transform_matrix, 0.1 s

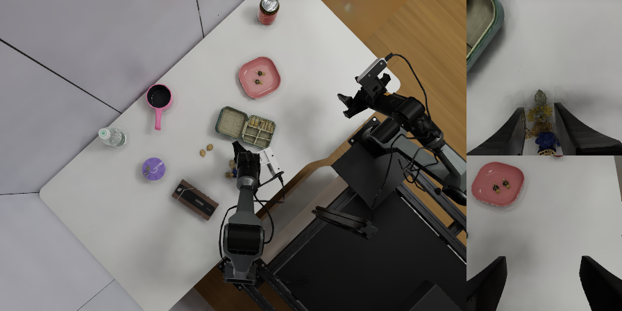R 172 -305 230, 63 0 -78, -1 -100 -1, 68. L 221 60 33, 0 -1 -100, -96 28 0, 29. Camera 216 134 1436, 4 -5 -100, -69 -72 0
right matrix: 0.780 -0.007 0.626 0.172 -0.010 -1.000 0.001 -0.305 0.626 -0.007 -0.780 0.230; gripper: 0.068
left matrix: -0.277 -0.961 -0.001 0.221 -0.961 0.277 -0.006 0.060 0.006 -0.001 -1.000 0.033; gripper: 0.029

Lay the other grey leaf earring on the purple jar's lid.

right matrix: 0.780 -0.007 0.625 0.172 -0.010 -1.000 0.001 -0.305 0.625 -0.007 -0.780 0.231; gripper: 0.069
left matrix: -0.323 -0.946 0.001 0.218 -0.946 0.323 -0.004 0.057 0.004 -0.002 -1.000 0.021; gripper: 0.030
